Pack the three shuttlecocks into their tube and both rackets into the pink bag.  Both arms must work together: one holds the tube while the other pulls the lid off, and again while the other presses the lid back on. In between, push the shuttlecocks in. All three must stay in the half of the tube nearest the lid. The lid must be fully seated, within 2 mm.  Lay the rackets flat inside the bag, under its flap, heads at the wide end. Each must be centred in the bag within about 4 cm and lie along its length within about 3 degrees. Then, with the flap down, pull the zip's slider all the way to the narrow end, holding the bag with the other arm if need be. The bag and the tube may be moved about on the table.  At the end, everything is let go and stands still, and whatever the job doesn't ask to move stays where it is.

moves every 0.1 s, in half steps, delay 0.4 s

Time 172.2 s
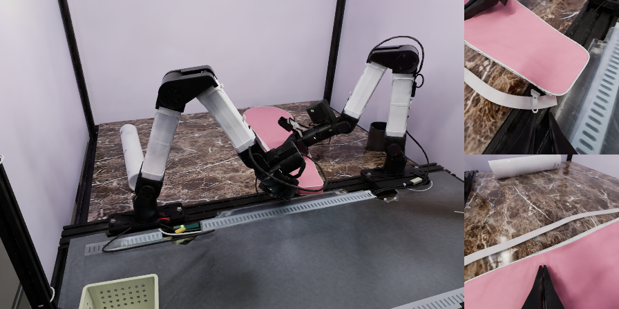C529 R542646516416552512514500599000 L544653460543575551577500436021

R533398500506498513500 L469392500505494496500
R506402506509498523500 L479424515506492499500
R485414509510496525500 L483452520507492500500
R470430510510494525500 L486474522507492500500
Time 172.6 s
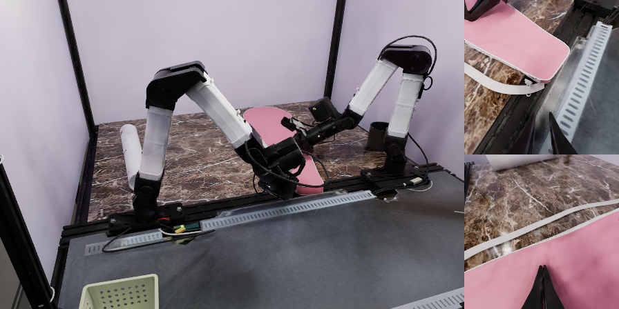C529 R548646514421560512516502599000 L542646453544576547573499432021

R464432512511494528500 L491480522508494498500
R457424515513494532500 L496476521510494495500
R453418518515494536500 L500474522509494494500
R452418517515494536500 L500474522509494494500
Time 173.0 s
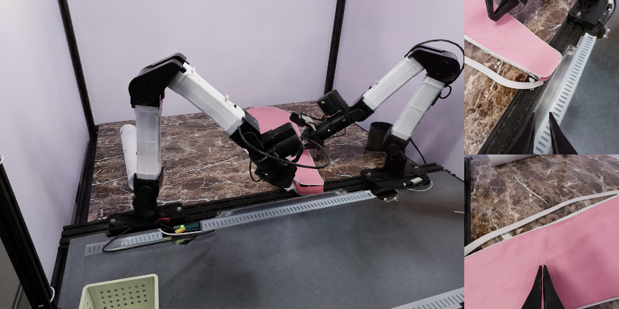C529 R556642513424564512518503598000 L540638451544577546574499433021

R452420517514496535500 L500476519509496494500
R455426519513498532500 L500482514508498495500
R460436518511500528500 L501490510
R469450516509500523500 L500498507
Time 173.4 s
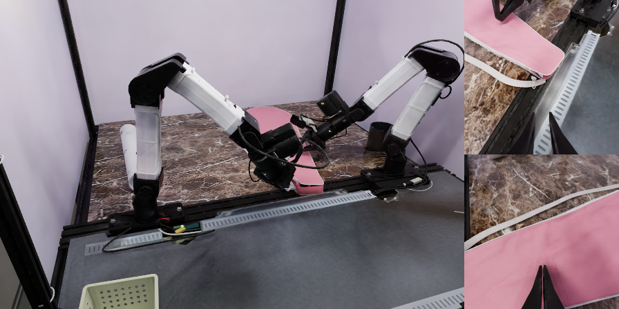C529 R557643512425566510517503599000 L539637452543577547574500433021

R478466512508500517500 L502502504
R487478509505502510500 L502504504
R494488506504502505500 L502504501
R498496503 L501504503
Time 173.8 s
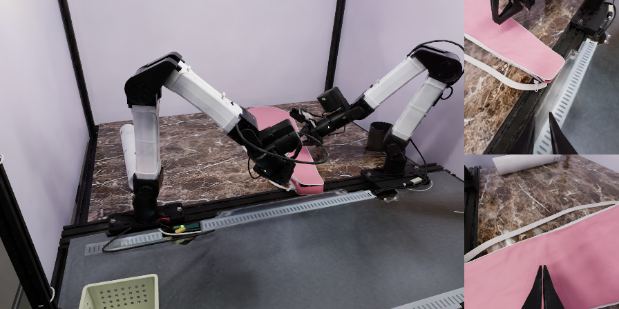C529 R553637513419558511515502599000 L539634453544575550575500434021

L499506502
L499506502
R502504501 L498506499
R503504499 L497506498
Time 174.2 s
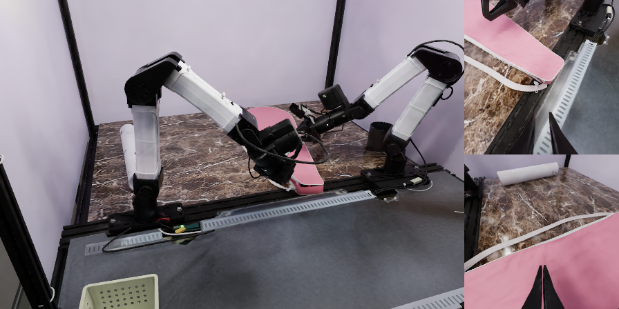C529 R551633515416553512514500599000 L539634453545574550575500434021

R503504499 L497506498
R503504499 L497506498
R503504499 L497506498
R501504498 L497506498
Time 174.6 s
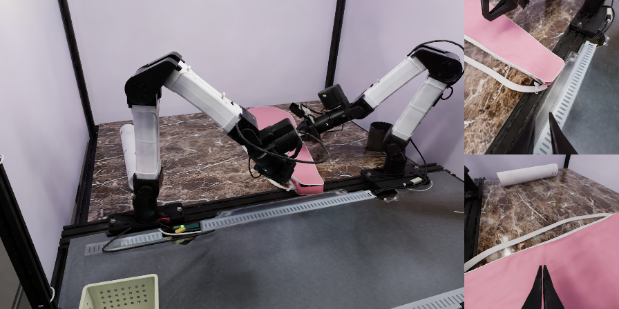C529 R551633515416552513515500599000 L540634454545574550575500434021

R502504497 L498506499
R501504498 L498506499
R501504498 L497506498
R501504498 L498506499
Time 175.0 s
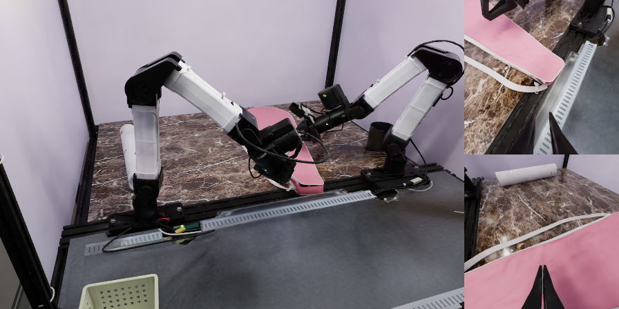C529 R551633515416552514516499599000 L540634454545574550575500434021

R501504498 L498506499
R501504498 L498506499
R501504498 L498506499
R501504498 L498506499
R501504498 L498506499
L498506499
L498506499
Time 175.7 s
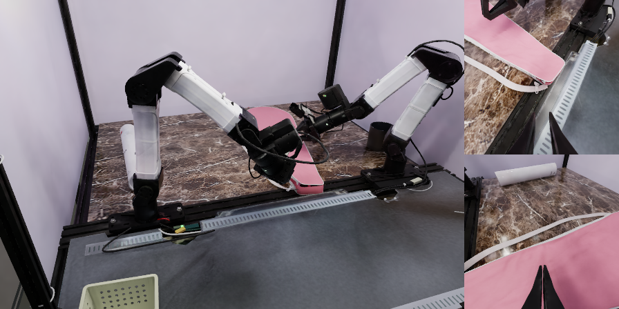C529 R551633515416553514516499599000 L539634454545574550575500434021

done
